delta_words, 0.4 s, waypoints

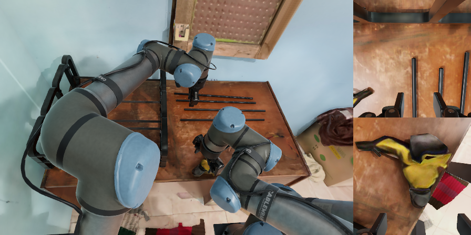R 180 731 297, 0 100 0, 51 0 -86, 87. L 137 698 574, 0 100 0, -6 0 100, 40. Camera 856, 8 82 56, 99 -10 0

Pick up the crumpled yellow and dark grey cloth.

R right 1 down 36 near 2 tipaway 0 L left 8 down 86 near 4 tipaway 0 close 6
